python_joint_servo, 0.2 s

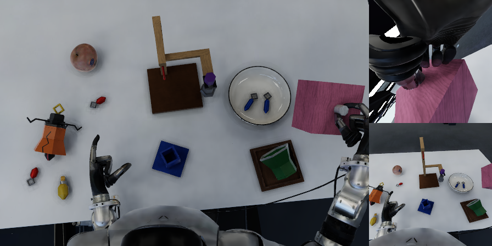R joints 24 -66 -38 3 32 14 14, 288 -393 231, 76 57 -32, -63 76 -14, 21, tips -11 -78 136, -11 -112 134, 0 -77 86, 15 -79 83, 27 -83 74. L joints 46 1 -8 -22 0 -15 5, 217 131 113, 69 -70 17, 72 69 -8, 90, tips -10 46 135, -15 156 122, 6 81 79, 21 83 75, 35 84 71. Camera 69 -38 956, 26 0 -97, -1 -100 0
right.servo_j([0.418, -1.149, -0.657, 0.059, 0.565, 0.246, 0.250])
right.gripper.move(0.021)
right.move_thumb(-0.011, -0.078, 0.136)
right.move_index(-0.011, -0.112, 0.134)
right.move_middle(0.000, -0.077, 0.086)
right.move_ring(0.015, -0.079, 0.083)
right.move_little(0.027, -0.083, 0.074)
left.servo_j([0.804, 0.012, -0.148, -0.382, 0.001, -0.266, 0.089])
left.gripper.move(0.090)
left.move_thumb(-0.010, 0.046, 0.135)
left.move_index(-0.015, 0.156, 0.122)
left.move_middle(0.006, 0.081, 0.079)
left.move_ring(0.021, 0.083, 0.075)
left.move_little(0.035, 0.084, 0.071)

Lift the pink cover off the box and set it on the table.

right.servo_j([0.039, -1.328, -0.243, 0.428, 0.461, 0.323, 0.273])
right.gripper.move(0.005)
